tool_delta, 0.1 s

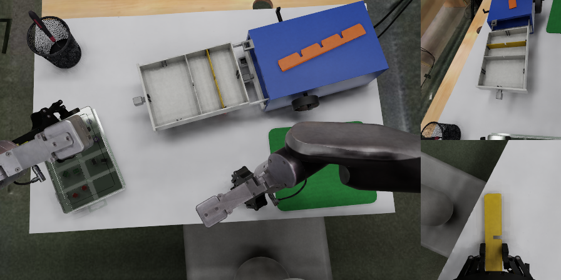R 64 789 22, -29 94 -18, -50 1 87, 25. L -230 612 136, 34 77 54, 42 38 -82, 30. Camera 816, 0 98 17, 100 0 0

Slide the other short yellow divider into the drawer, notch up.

R501519457489495485475 L545517522482511483498
